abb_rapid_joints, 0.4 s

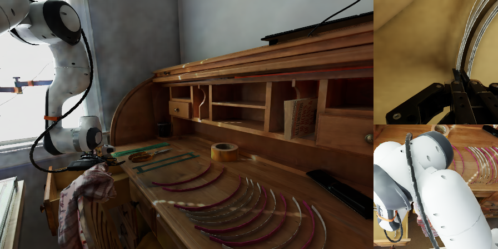R joints 39 51 -2 -131 -23 182 10, 336 293 -134, 0 -1 -100, -78 63 0, 5. Camera 195 -562 316, 60 77 -20, 79 -62 -4
MoveAbsJ [38.8,51.1,-2.5,-130.6,-23.2,182.0,9.9], vmax, fine, tool0;
g_MoveTo 5.4;

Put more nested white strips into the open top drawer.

MoveAbsJ [39.2,52.1,-2.5,-129.8,-22.8,182.6,10.5], vmax, fine, tool0;
g_MoveTo 2.3;
